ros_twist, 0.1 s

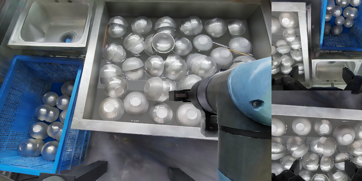R 393 -185 446, 27 1 -96, -7 100 -1, 87. L 376 395 588, 48 1 -88, 0 100 1, 88. Camera 246 -47 901, 32 7 -94, 7 -100 -5

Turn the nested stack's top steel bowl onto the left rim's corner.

right_twist: {linear: {x: 0.022, y: 0.242, z: -0.169}, angular: {x: -0.03, y: 0.35, z: 0.14}}
right_gripper: {position: 0.087}
left_twist: {linear: {x: 0.000, y: 0.000, z: 0.000}, angular: {x: 0.00, y: 0.00, z: 0.00}}
left_gripper: {position: 0.088}
